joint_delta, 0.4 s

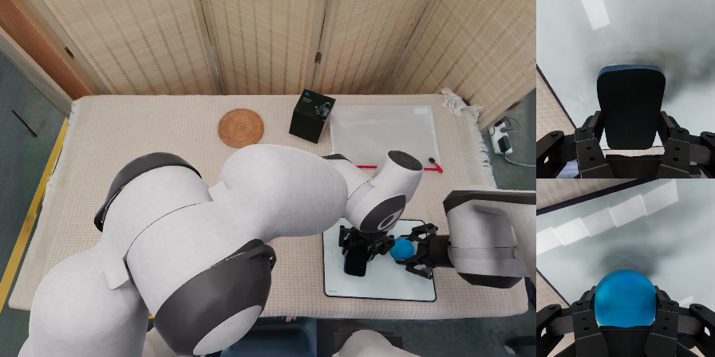R joints -15 2 -17 -164 55 145 -22, 272 -353 40, 13 45 -88, -96 27 -1, 50. L joints -34 36 -23 -111 -6 125 -87, 257 -231 44, -42 8 -90, -16 -99 -1, 53. Camera 134 -11 867, 37 3 -93, 4 -100 -2

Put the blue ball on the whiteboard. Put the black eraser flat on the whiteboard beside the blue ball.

R499516499509506498491460 L494524506518504517499460
